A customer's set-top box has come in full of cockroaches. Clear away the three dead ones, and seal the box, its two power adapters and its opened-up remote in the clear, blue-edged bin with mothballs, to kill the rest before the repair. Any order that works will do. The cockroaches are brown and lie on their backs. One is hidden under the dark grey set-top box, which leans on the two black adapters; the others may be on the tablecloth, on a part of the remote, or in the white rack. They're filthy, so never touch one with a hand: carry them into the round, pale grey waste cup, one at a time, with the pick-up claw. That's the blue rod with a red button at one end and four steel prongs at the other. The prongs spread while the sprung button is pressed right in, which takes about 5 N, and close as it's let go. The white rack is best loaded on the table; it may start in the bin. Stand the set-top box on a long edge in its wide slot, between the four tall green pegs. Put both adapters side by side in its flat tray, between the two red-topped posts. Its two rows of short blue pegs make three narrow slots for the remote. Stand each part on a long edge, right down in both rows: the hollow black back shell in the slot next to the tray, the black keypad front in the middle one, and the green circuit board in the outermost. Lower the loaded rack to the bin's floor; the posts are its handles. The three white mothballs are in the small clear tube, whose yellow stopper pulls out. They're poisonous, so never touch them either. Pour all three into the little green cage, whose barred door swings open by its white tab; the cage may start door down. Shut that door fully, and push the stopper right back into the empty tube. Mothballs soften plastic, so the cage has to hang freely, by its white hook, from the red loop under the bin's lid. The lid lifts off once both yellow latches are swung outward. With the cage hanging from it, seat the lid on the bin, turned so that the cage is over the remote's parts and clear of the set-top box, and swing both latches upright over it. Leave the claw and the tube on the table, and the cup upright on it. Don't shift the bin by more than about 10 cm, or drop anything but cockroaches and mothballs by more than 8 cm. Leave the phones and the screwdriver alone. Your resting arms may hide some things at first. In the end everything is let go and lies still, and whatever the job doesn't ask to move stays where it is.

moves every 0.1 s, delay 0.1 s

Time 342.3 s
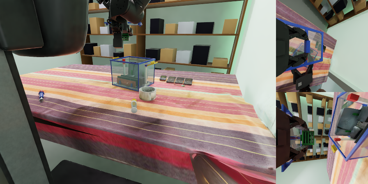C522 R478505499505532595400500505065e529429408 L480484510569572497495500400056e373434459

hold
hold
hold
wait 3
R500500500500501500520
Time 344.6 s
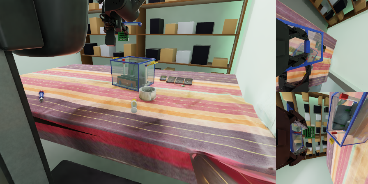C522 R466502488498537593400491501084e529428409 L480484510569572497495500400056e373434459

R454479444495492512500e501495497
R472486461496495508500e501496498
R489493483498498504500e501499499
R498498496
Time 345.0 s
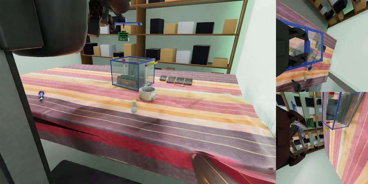C522 R451496469485542590403478494084e529427408 L480484510569572497495500400056e373434459

hold
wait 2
L506503496500503500490e503502500
L519513484501511499490e513509501
L533527466500521498490e524519502
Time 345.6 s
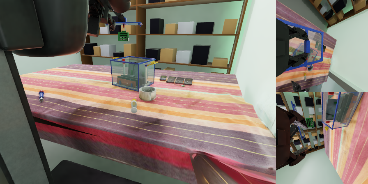C522 R451496469485542590403477494084e529427407 L482484510570571495492501400056e375435459

L536540450499529500490e532526501
L529546443500531501490e533528499
L519542447500527502490e528525497
L508530464499518502490e519517497
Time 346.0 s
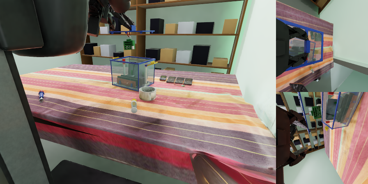C522 R451496469485542590403477494084e530427407 L494498491563571469454502411056e385443459

L503514484499507501490e509508498
L500505497
hold
hold
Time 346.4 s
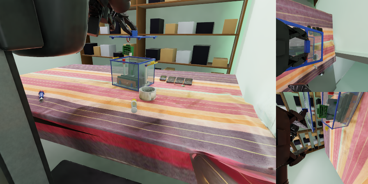C522 R451496469485542590403477494084e530427407 L496503484558572462445501417056e389447459

hold
hold
hold
hold
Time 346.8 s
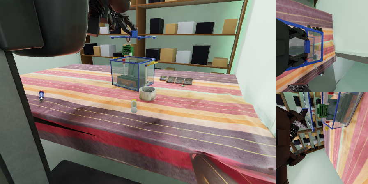C522 R451496469485542590403477494084e530427407 L496503484558572462445500417056e389447459

hold
hold
hold
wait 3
L500530500e503515499
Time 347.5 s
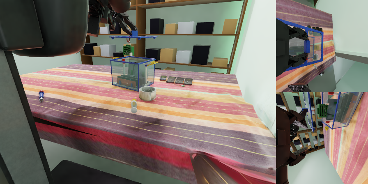C522 R451496469485542590403477494084e530427407 L496503484558572462445500417056e389449458

L497585496e504544496
L491605489e504553493
L491567486497501503490e503532495
L499516494
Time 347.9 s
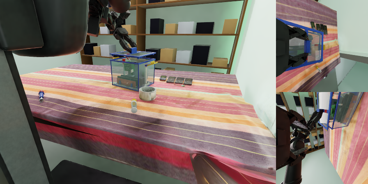C522 R451496469485542590403477494084e530427407 L494530483558572462445500417056e389460457

L503498500
hold
hold
L501499499
